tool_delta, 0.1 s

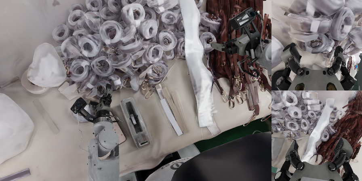R 315 704 355, -46 60 66, 82 1 57, 120. L -150 936 191, -14 47 87, 55 -70 46, 115. Camera 1002, 0 98 21, 100 0 0

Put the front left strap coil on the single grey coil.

L502500522500500500499
